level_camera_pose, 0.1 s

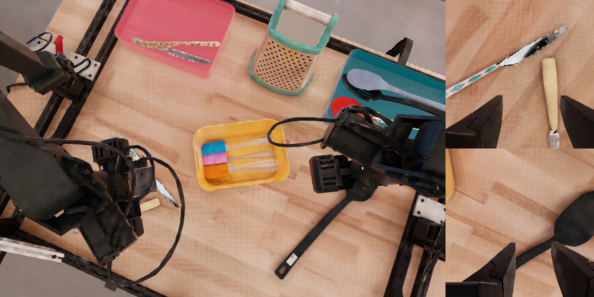R 241 549 43, 1 100 0, 99 -1 11, 24. L -179 580 15, 12 99 3, 22 1 -98, 41. Camera 700, 0 99 17, 100 0 0
R560637261501600500599499511024 L455645254512599503522501402041

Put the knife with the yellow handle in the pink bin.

L446650244502600501530501405040
